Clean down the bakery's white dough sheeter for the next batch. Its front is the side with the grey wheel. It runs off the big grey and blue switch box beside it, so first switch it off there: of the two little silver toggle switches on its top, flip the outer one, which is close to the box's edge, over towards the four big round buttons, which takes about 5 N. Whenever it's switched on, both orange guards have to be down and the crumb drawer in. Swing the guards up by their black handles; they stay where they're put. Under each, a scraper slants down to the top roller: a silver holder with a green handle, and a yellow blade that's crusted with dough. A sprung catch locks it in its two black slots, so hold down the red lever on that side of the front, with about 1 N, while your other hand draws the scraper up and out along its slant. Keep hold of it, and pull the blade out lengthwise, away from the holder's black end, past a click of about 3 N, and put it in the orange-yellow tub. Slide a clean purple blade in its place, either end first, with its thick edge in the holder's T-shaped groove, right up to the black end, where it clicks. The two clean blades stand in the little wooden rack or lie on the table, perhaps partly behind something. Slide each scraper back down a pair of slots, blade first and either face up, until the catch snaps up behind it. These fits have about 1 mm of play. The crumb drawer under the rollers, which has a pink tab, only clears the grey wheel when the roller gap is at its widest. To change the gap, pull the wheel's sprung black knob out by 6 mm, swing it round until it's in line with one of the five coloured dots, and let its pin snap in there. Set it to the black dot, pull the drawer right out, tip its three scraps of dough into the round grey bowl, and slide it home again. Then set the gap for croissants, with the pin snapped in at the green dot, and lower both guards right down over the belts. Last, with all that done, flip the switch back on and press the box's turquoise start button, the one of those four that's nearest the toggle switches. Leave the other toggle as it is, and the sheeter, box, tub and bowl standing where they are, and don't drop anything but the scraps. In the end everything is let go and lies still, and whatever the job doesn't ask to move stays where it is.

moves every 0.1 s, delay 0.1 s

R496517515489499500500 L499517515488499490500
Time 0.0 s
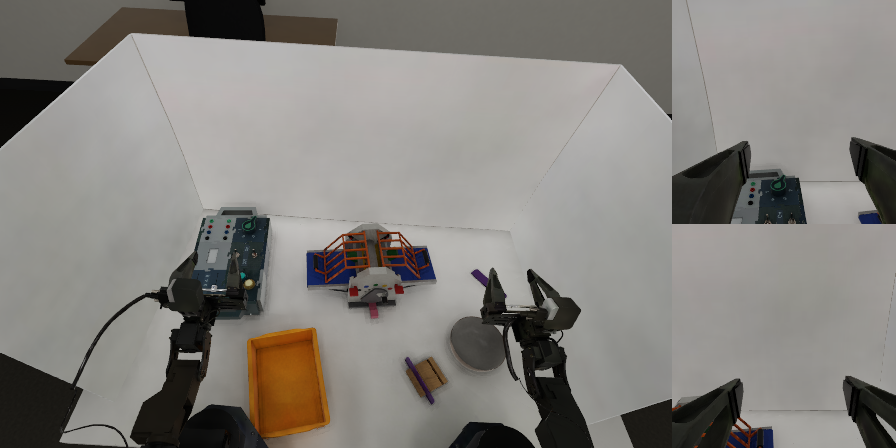C551 R591644340502497600600502498066 L445642345501494600600502499067

R492534529479498500500 L498534530476499481500
R488542538473497501500 L499541539470497475500
R487542539473496501500 L499541539470495474500
R488540539474497501500 L498540537470492474500
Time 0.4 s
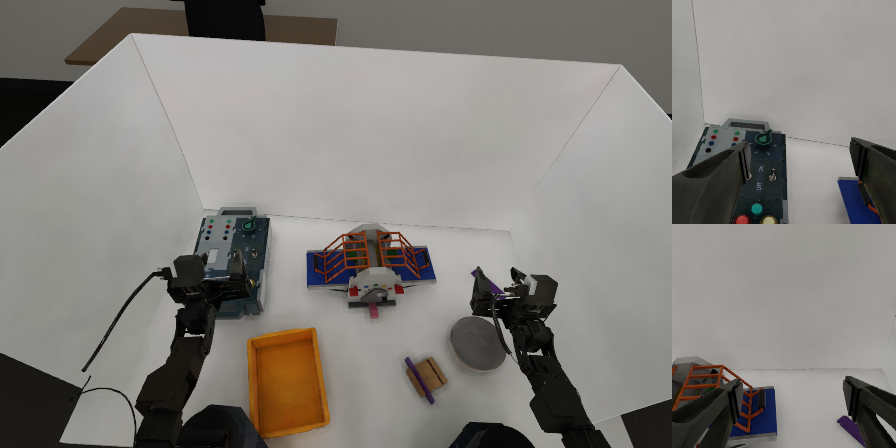C551 R589660351499528596600503500066 L445658356501528596597477506067

R488538538475497501500 L497537536471489475500
R488537537476497502473 L497535534472487478500
R487535537477497502473 L497533533473486481500
R487535536477497502485 L498532531473484482500
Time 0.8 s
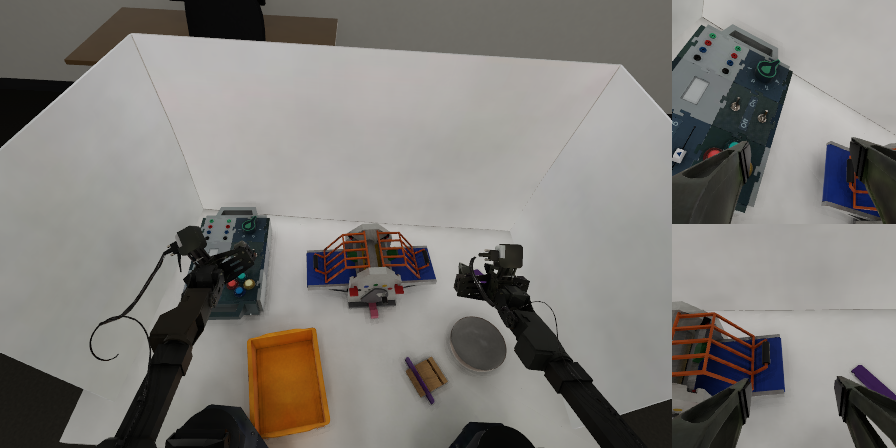C551 R586677364496558581600506501041 L444674367500563578583457535067

R487534536477497502500 L499530530474483482500
R486533535478496503500 L499529529475481484500
R486532535479496504500 L500527528475480484500
R486529536480496505500 L499525526476478486500
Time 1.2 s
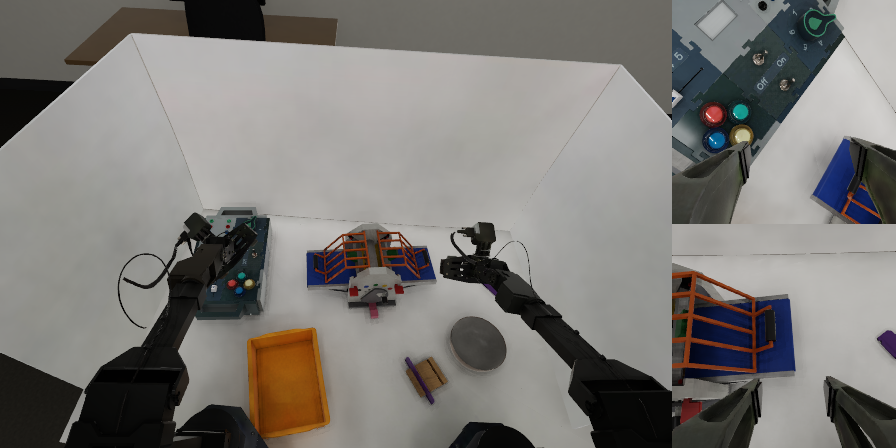C551 R583691374491578562599510503040 L444686376499584554564459565067

R487527536481496505500 L499523526477477488500
R485527535482494506500 L497520526478477491500
R487524535483494506500 L497517526479477492500
R492510524490497504500 L497514525481476494500
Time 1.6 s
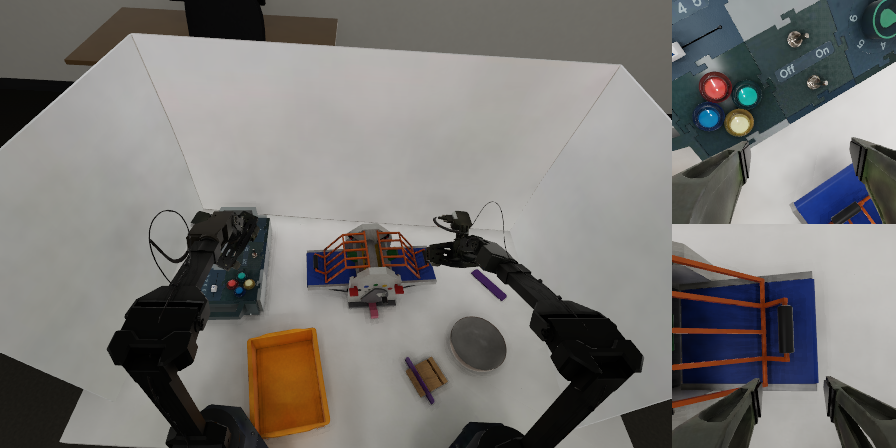C551 R576708386480592535598520506040 L444699385501598520532481593067

R498495515 L497511524482476496500
R500487509 L497510522484477498500
R501485508504500501500 L497509520484478499500
R502484507504500501500 L498501514491487500500
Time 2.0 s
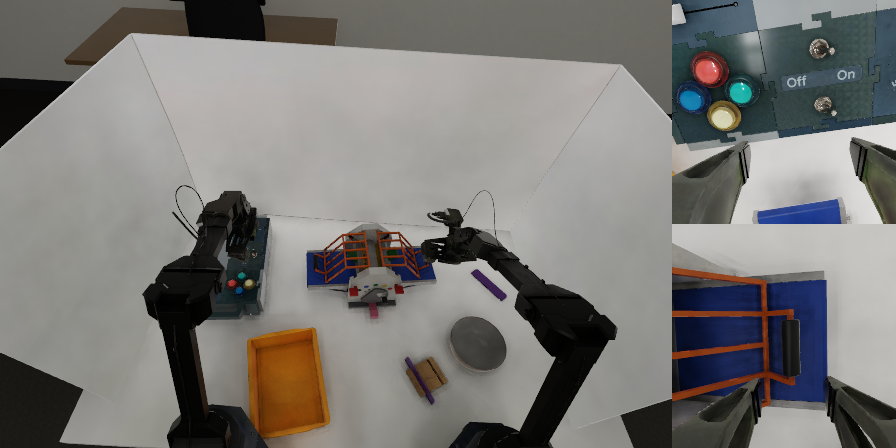C551 R576711388478593530598521506040 L444707391501600498506502600067

R502484507504500501500 L498492508498495501500
R502486506504500500500 L498486506502498501500
R501487504503500500500 L498486504503498500500
R500491503 L497486504503499500500
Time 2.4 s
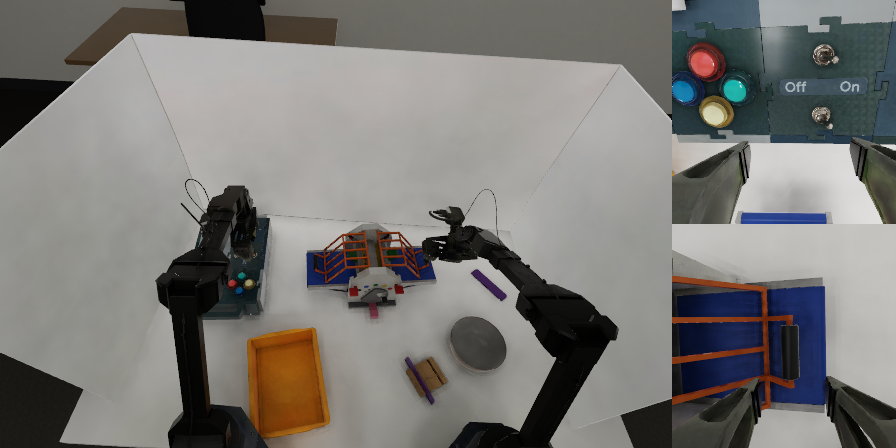C551 R576709389477592531597522506040 L444709393501600491499509600067

R500494502 L497486503503499501500
R500497500 L499487503503499501500
L499489502
L500491502
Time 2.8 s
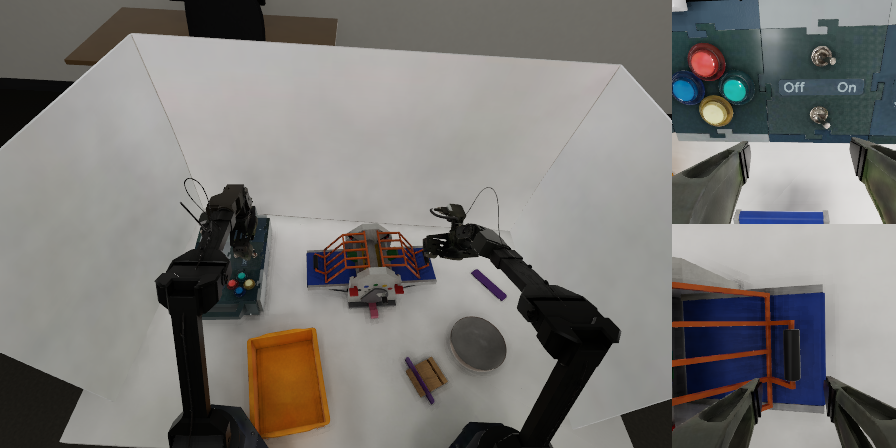C551 R576707390477592533597522507040 L443708393501600492498508600067

L499494502
L500497501
hold
hold
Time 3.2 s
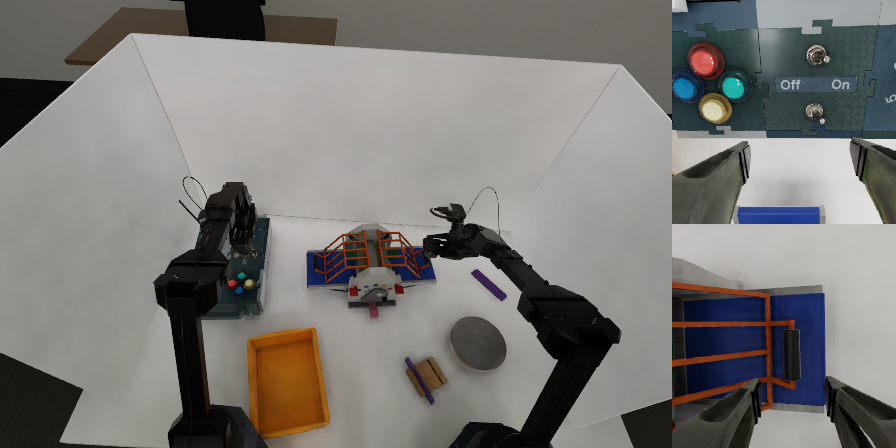C551 R576707390477592533597522507040 L443706394501600493498507600067

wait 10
R496512504 L502513499500500499500
R493523508 L503525498501500498500
R492534512 L504532496
R490537513 L503532495
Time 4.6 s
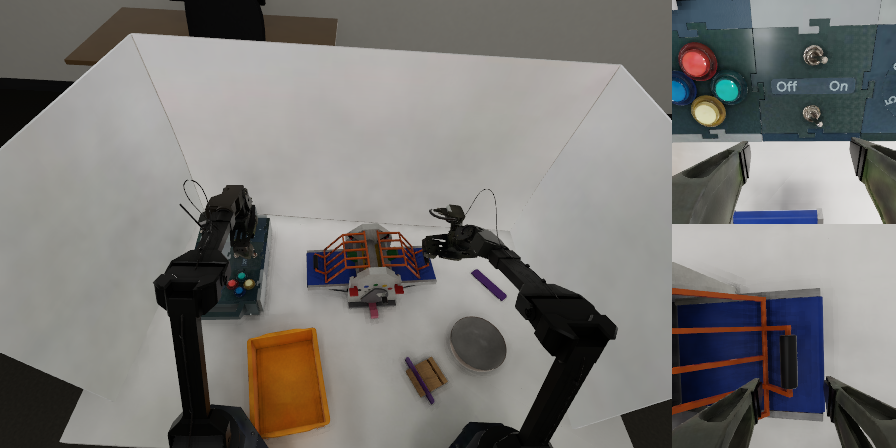C551 R576712392478592533598521506040 L444710394501600497498503600067

R491526510 L502531495
R494514505 L501529495
R496508502 L501522495
R497506501 L501517494497500499500
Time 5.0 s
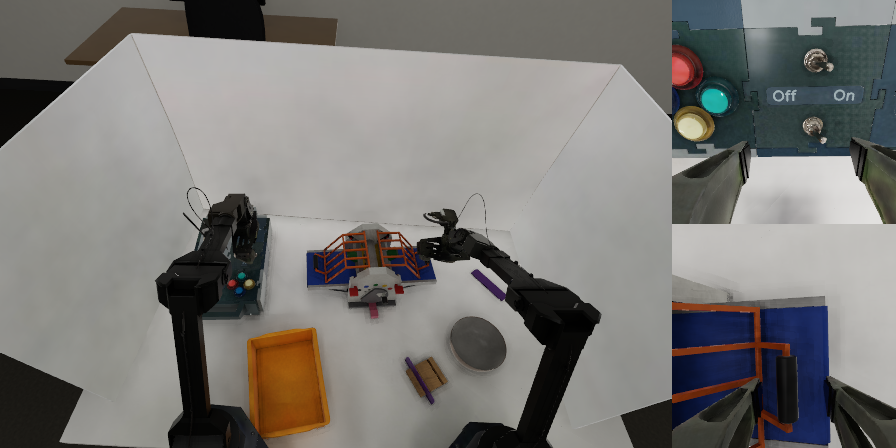C551 R575717394478592533598521506040 L444715395502600497497503600067

R497506501 L502512495
R497505501 L501512494
R497503501 L502511494497500500500
R497502501 L501511494497501500500
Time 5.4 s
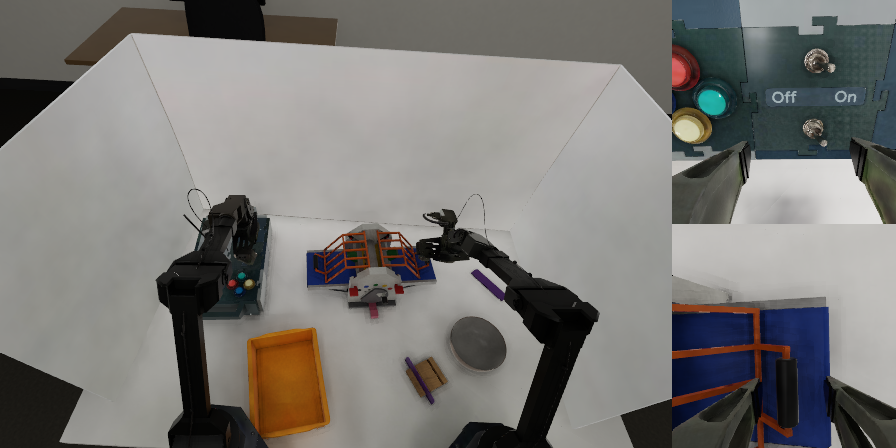C551 R574718395478592533597521506040 L444717394502600497497503600067

L501508496
L501505497
L500503499
L501502499
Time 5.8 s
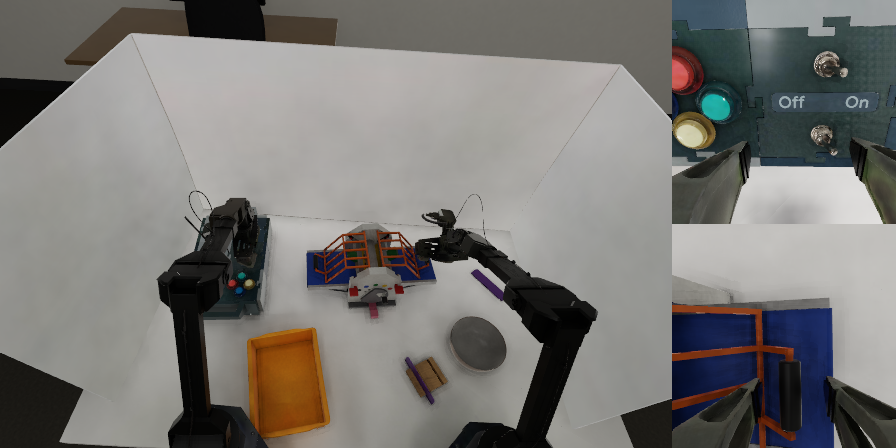C551 R574718395478592533597522506040 L444719393502600495497505600067

hold
hold
hold
L501500500500500500460
L501500500500500500460
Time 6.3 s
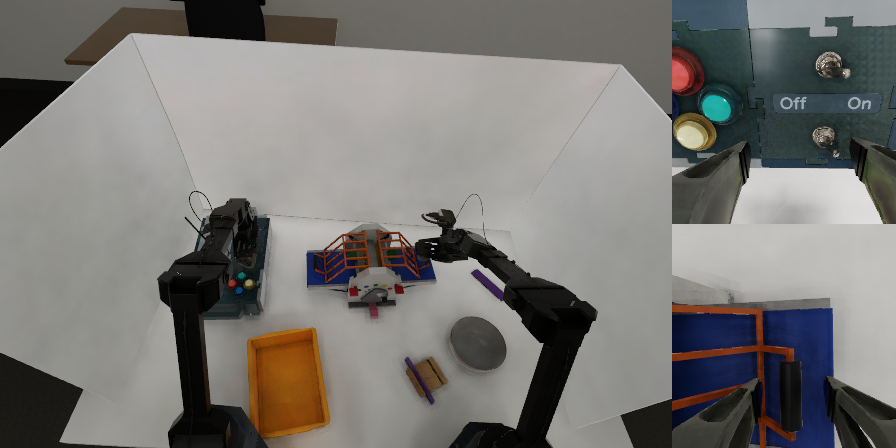C551 R574718395478592533597522506040 L444719393502600495497505600054

L501500500500500500466
L500500498499500500484
L501500498499500500494
hold
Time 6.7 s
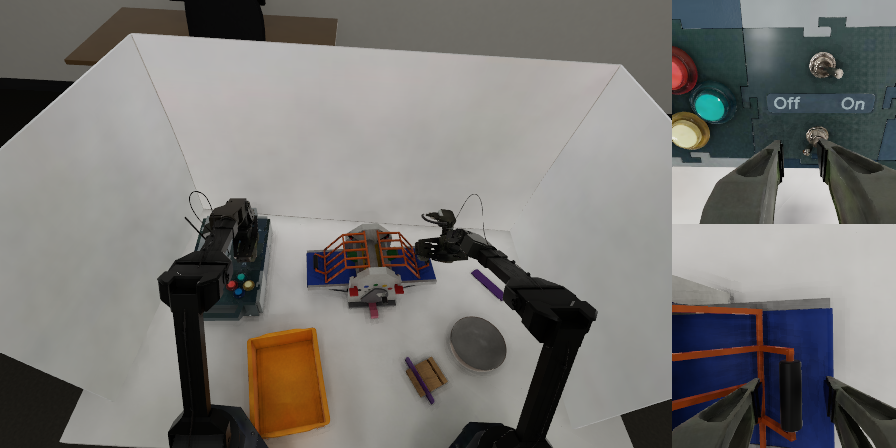C551 R574718395478592533597522506040 L444719393502600495497505600021

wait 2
L504487501501501500500
L510475501501503500500
L524469502507516499500
L538465506514529499500
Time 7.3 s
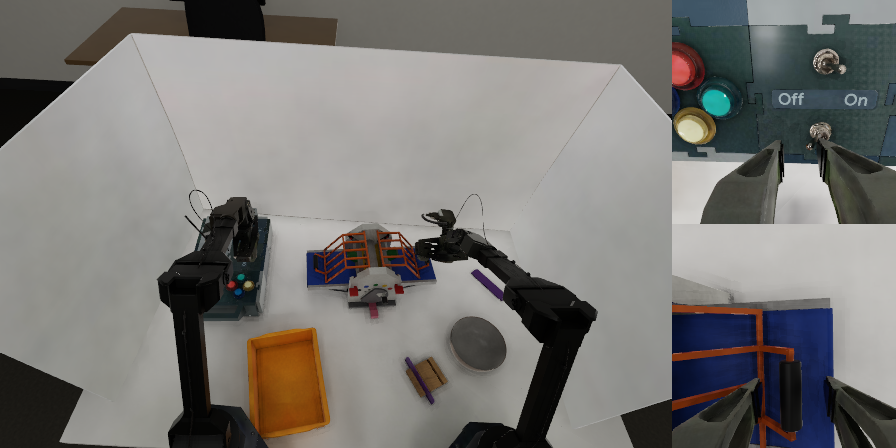C551 R574718395478592533597522506040 L446715392502600495504505600021

L546472506517536499500
L546479503517537500500
L545485500516536501522
L544487500516536502522
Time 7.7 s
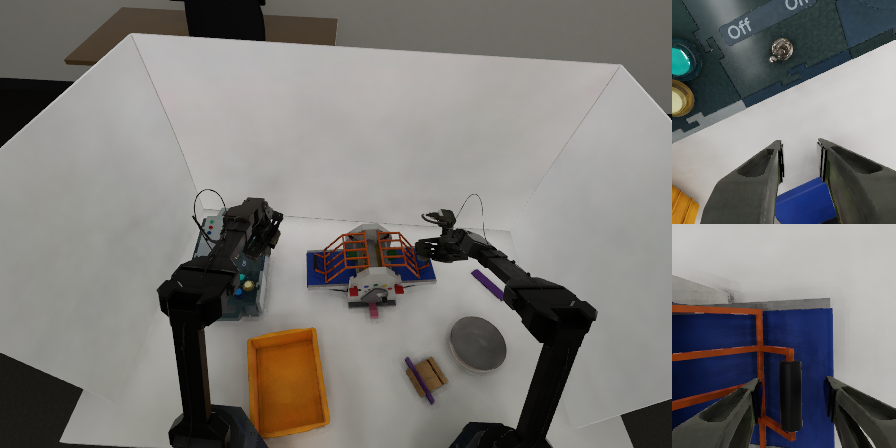C551 R574718395478592533597522506040 L462709392505599511548488587029

L546488498517536502513
L546488498517536502500
L546489496517536503500
L545491495517536504500
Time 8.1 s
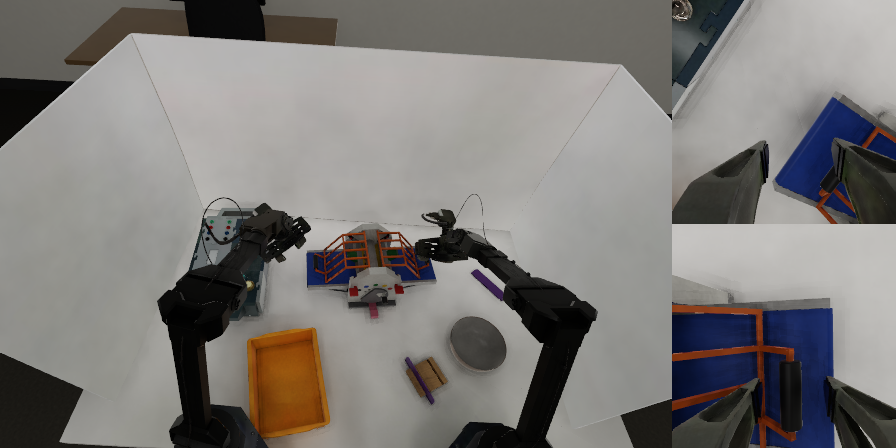C551 R574718395478592533597522506040 L478708389511596524582478552042

L540499493516535505500
L535506492515534506500
L524512499511522503500
L515516506507511501500
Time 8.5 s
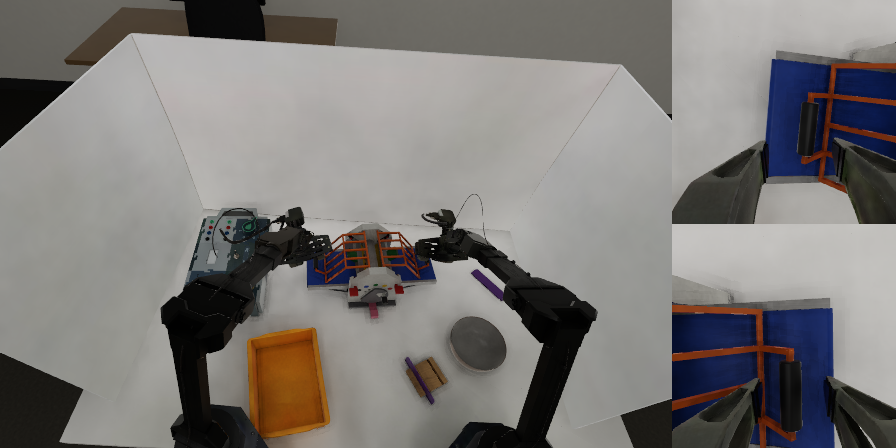C551 R574718395478592533597522506040 L490711385517593533597478511042

L507521511503503500500
L505524513
L505515511
L504504510
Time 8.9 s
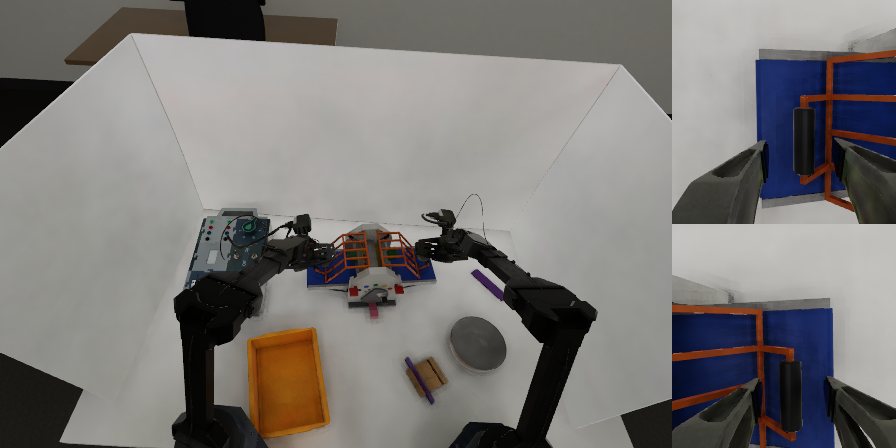C551 R574718395478592533597522506040 L491718387517593533597479509042

L503497508503500499500
L503496507503500499500
L503496507503500499500
L503496507503500499500
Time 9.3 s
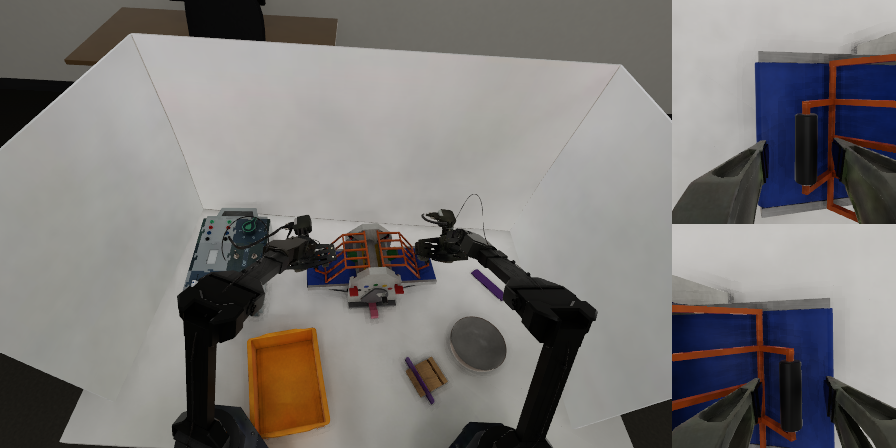C551 R574718395478592533597522506040 L492719387517593533597479509042

L503497505
L502497503
L502499502
hold
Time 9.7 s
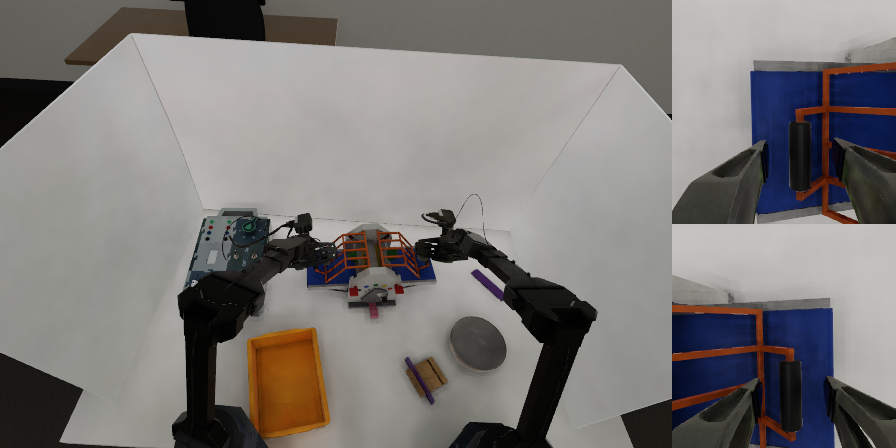C551 R574718395478592533597522506040 L492718389518592535597478508042

hold
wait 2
R501501499500500500460 L500499500500500500460
R501500500500500500460 L499500500500500500460
R500500499500500500475 L499500500500500500473
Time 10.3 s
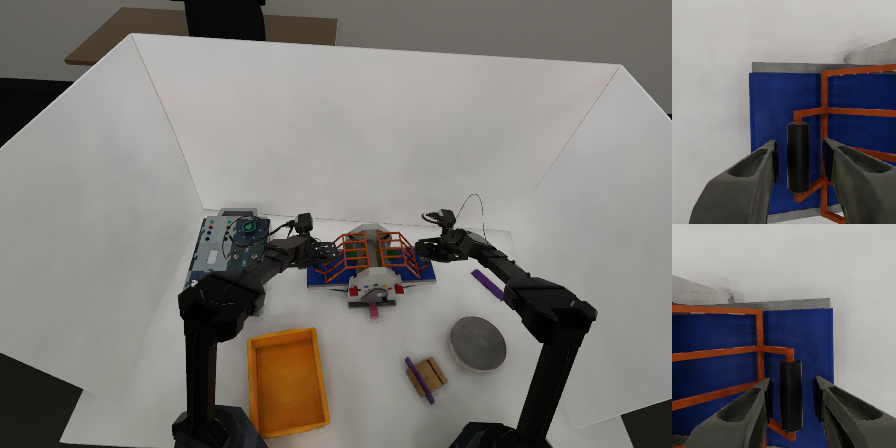C551 R573718395477592533597522506012 L492719389518592535597478508012

R501500500500500500488 L501500500500500499489
R501500500500500500488 L501500500500500500489
R502500500500500500488 L501499500500500500489
R503479500
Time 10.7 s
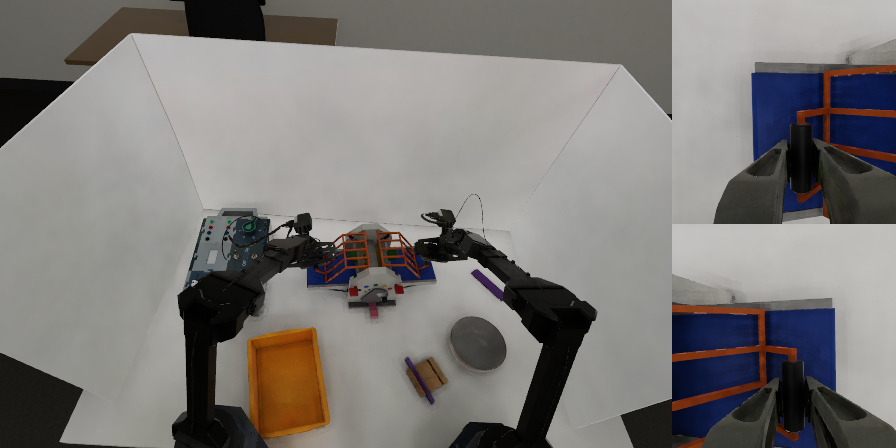C551 R573718395477592533597522506012 L492719389518592535597478508012

R506461500
R504443500 L502499500
R498436500501499500490
R488435499
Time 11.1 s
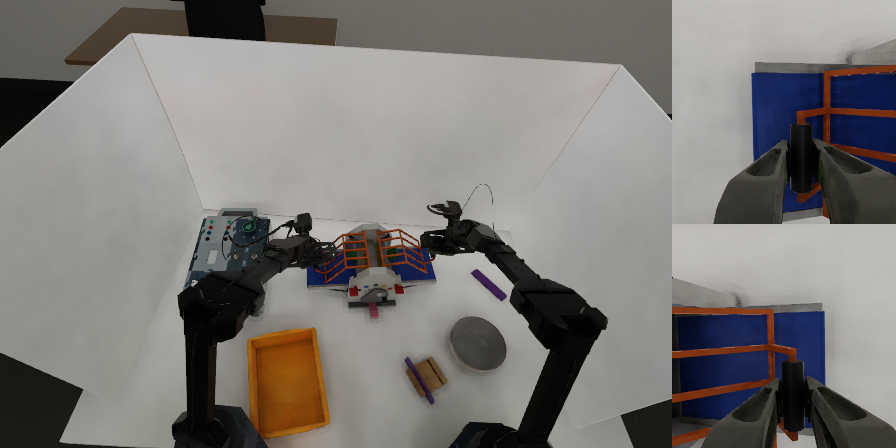C551 R576707395478592532597521507012 L492719389518592535597478508012

R480436498
R469438496501498501490
R461440495
R452446493
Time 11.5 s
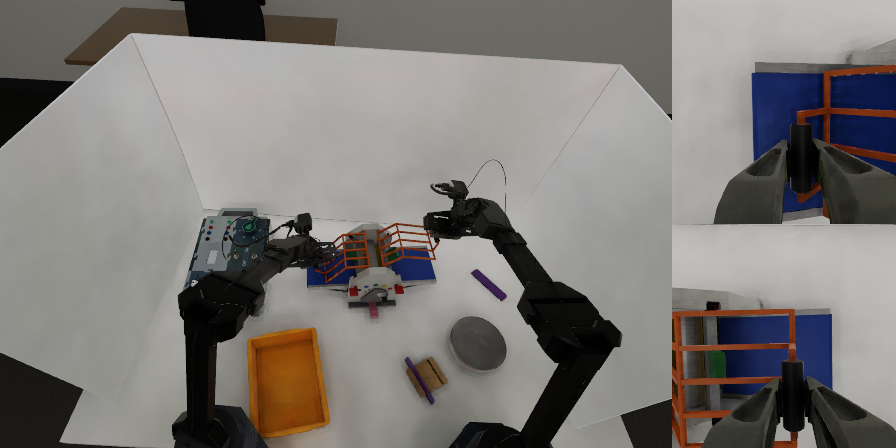C551 R571686395478592532598521506012 L492719389518592535597478508012

R446450492
R441457492
R438464491
R445474493501499501490 L496480498501501500490
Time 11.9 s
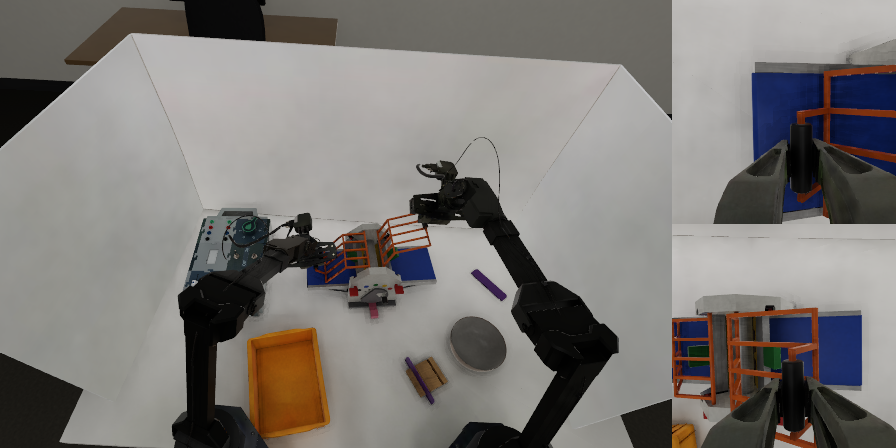C551 R556670394477592533597522506012 L492719389518592535597478508012

R455484495 L490460497
R474493497 L494442497501502500490
R488498498 L500437496
R494499499500500500524 L511437497
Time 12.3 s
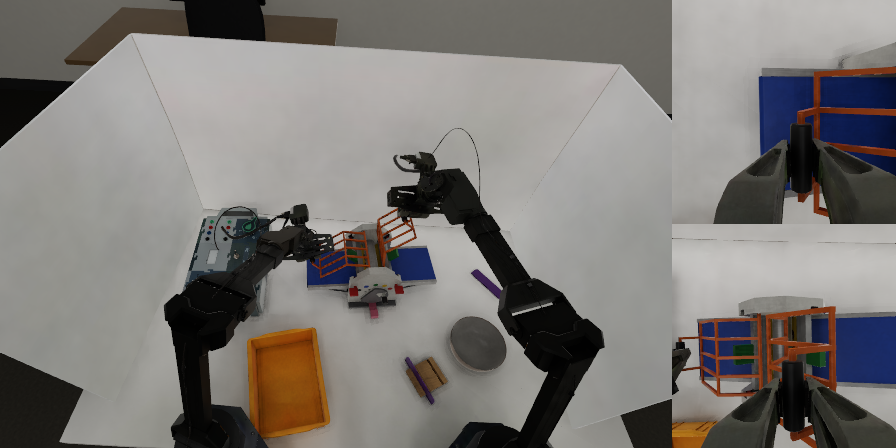C551 R547666393477592533597522507012 L490707389517592535597478508012

R495500499500500500524 L520437497501503499490
R505487498500502501518 L529440498501503499490
R517476497500504501500 L537443498502503499490
R533469503499517509500 L545449499502504500490
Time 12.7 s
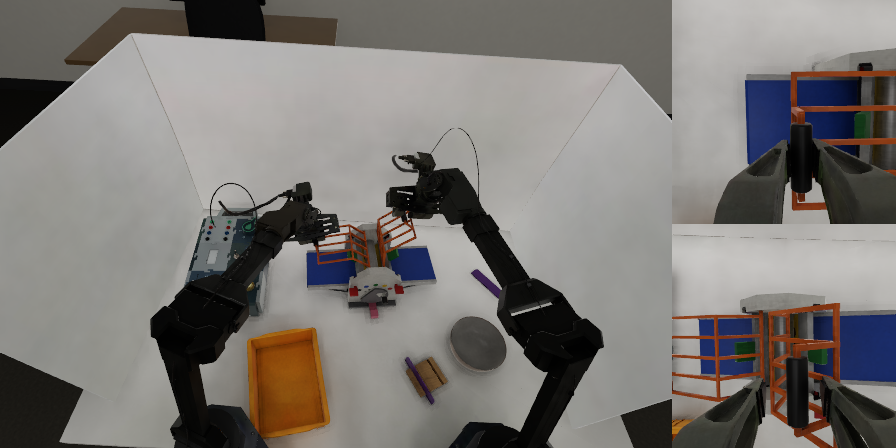C551 R546666392477592532597522507035 L494687389517592534597479508012

R544464509500529518500 L550455499501504499490
R549473513498535522500 L550466500500503500490
R545484511495534523500 L547476500
R534506508489532523500 L539485501
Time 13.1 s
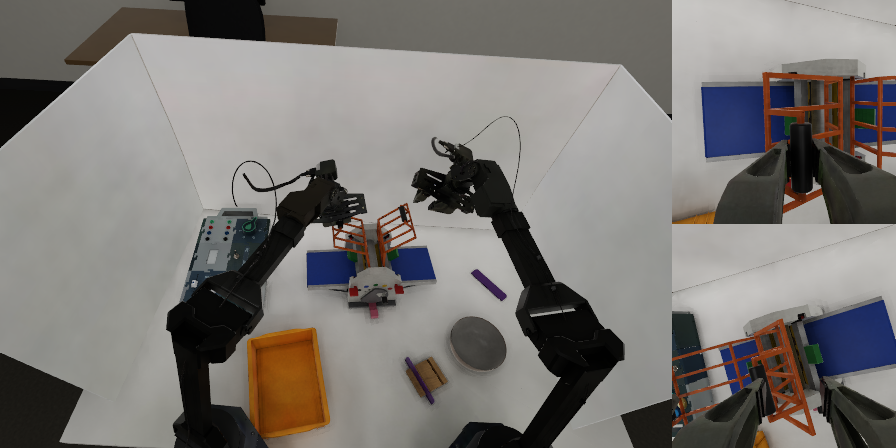C551 R562657395469587538585543470035 L512669390520591536597476507012

R526518505486530523500 L532490503499501502490
R516533503481528522527 L518495501
R509545502477526522527 L506499500
R500553499472524521514 L499502499499500501525
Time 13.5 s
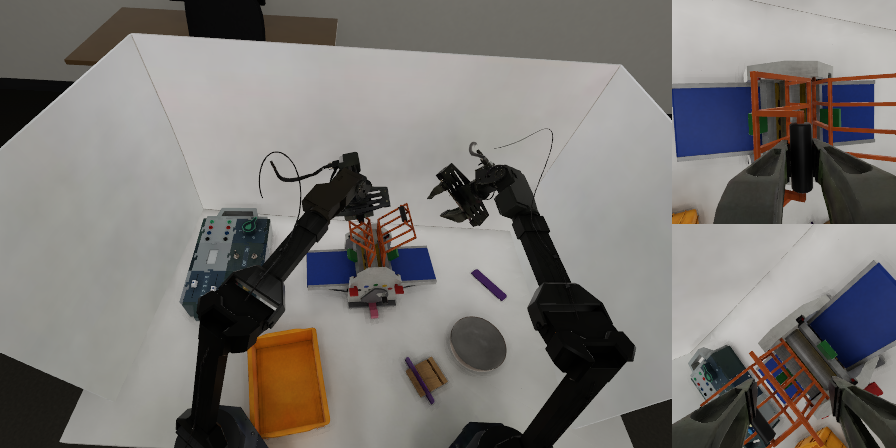C551 R568663397460584536558554439053 L521666391519591536597477506012

R494555497470522521500 L498502499499500501525
R486556494467519520500 L502490489499502501519
R480557492466516520500 L504477482500503501500
R474556490464513518500 L508473463503504502500
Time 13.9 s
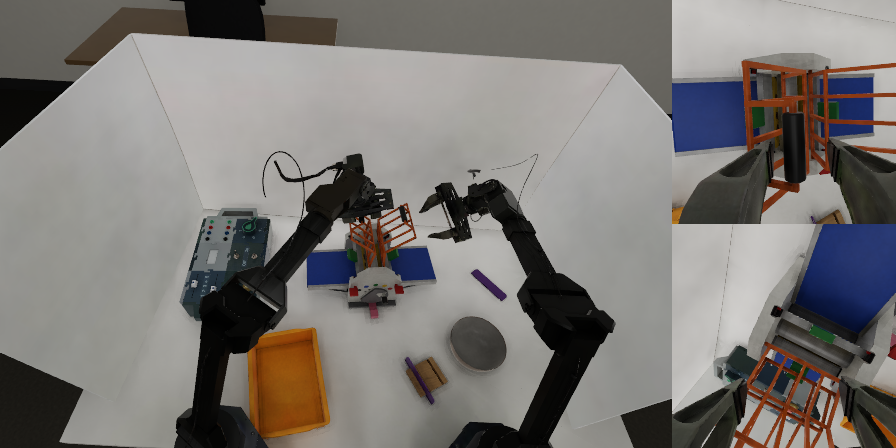C551 R563685396442580514523533408061 L523665387519592533598479504035

R471554490464512517500 L513472447507505503500
R472545491473508512500 L517487440509506505500
R474534493484504508500 L517503442511506507500
R474523495493501504500 L514531461512505509500
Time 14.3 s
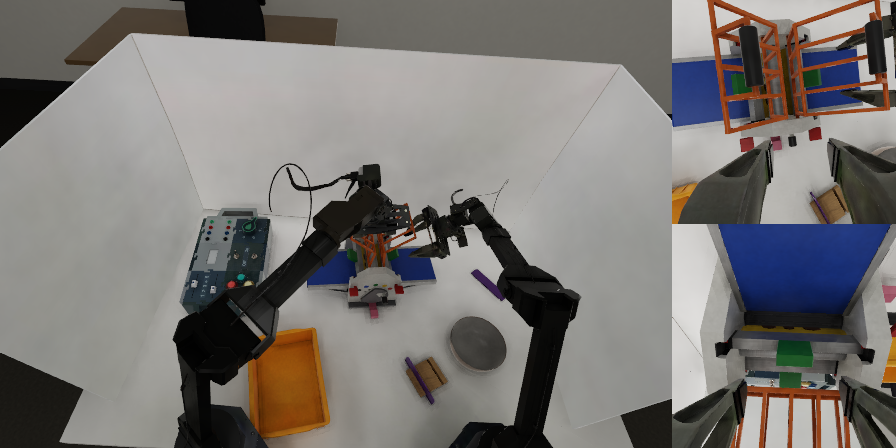C551 R556702393431572497509504400061 L529659370518590540598482496035

R475520496497501502500 L513550477513504511500
R478518497 L514566491513505512465
R482520496 L515573497513507512465
R488515496 L519577506513510509479
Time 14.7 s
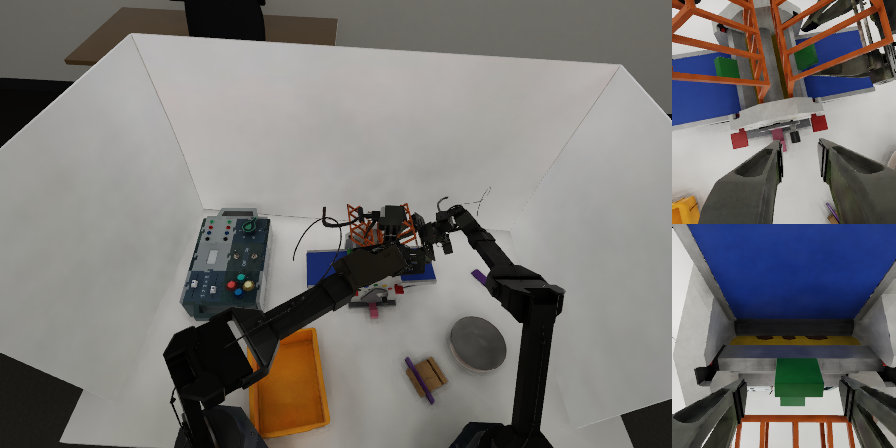C551 R548710394429570496507501400061 L537678361512583555599495487003

R494508495 L522576512513512506500
R498503496 L528572517512513502500
R498502496 L533569520510514500500
R499502496 L520557514505510500500
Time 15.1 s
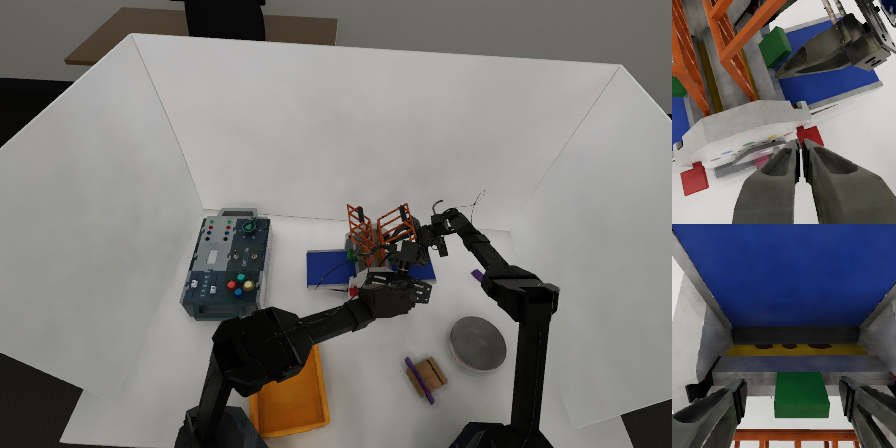C551 R546711393429570496507501400061 L547700364518575564597499474000

R499501496 L508543507502505501500
R499501497 L499526504
R499501498 L495518504
L495514502
